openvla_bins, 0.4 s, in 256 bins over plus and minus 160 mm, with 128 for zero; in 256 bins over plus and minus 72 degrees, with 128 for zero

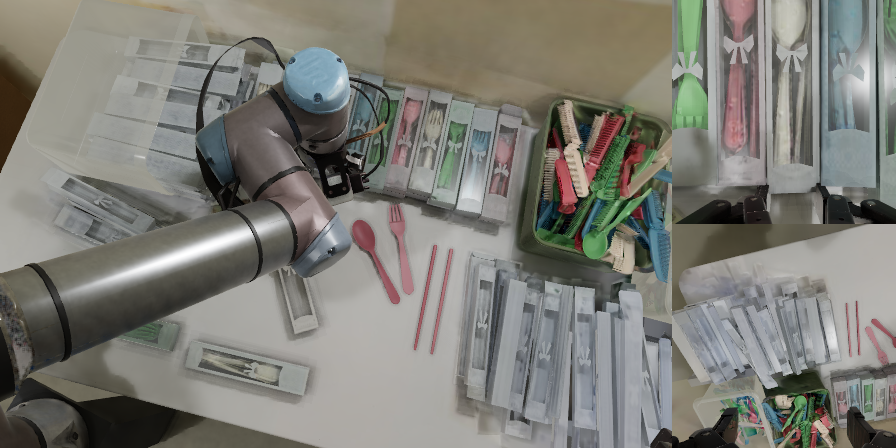R 310 198 418, 18 -15 97, -89 -45 9, 87. L -21 -86 877, 0 27 96, 97 22 -6, 38. Camera 856, 0 -27 -96

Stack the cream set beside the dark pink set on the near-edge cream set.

128 128 128 128 128 128 254 112 138 91 128 130 137 81
